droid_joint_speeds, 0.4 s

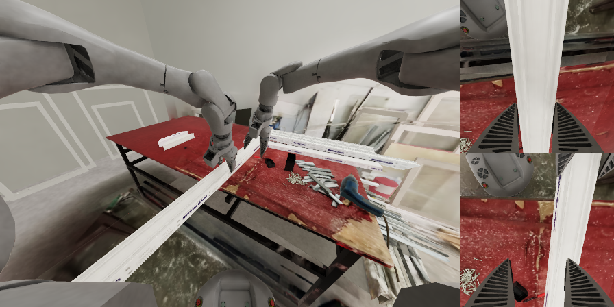R joints 51 -26 -127 -74 18 20 63, 514 -96 260, 26 8 -96, 47 86 20, 90. L joints -53 32 119 -109 29 -41 -53, 417 52 222, 44 -3 -90, 51 83 23, 61. Base. Camera -103 26 595, 87 1 -49, 1 -100 0

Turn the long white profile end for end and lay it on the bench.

[-0.08, 0.30, -0.02, 0.40, 0.10, 0.01, 0.00, 0.23, 0.00, 0.00, 0.00, 0.00, 0.00, 0.00, 0.00, 0.81, 0.000, 0.000, 0.000]
